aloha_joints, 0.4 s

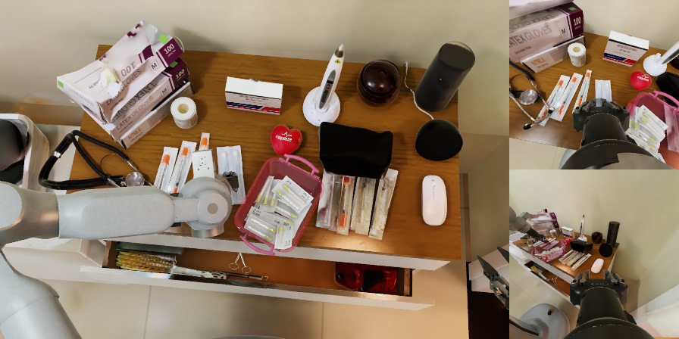R joints -144 47 110 122 54 -30 -50, 299 -446 177, 73 34 -59, 42 -91 -1, 41. L joints 152 52 -94 -113 -150 -7 -62, 493 80 17, 47 -4 -88, 12 -99 11, 17. Camera 86 -5 1305, 31 1 -95, 3 -100 0
[2.645, 0.900, -1.642, -1.974, -2.625, -0.125, -1.079, 0.16, -2.506, 0.828, 1.926, 2.132, 0.938, -0.527, -0.873, 0.40]

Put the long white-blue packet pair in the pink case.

[2.534, 0.850, -1.786, -2.021, -2.737, -0.031, -1.206, 0.00, -2.506, 0.828, 1.926, 2.132, 0.938, -0.527, -0.873, 0.41]
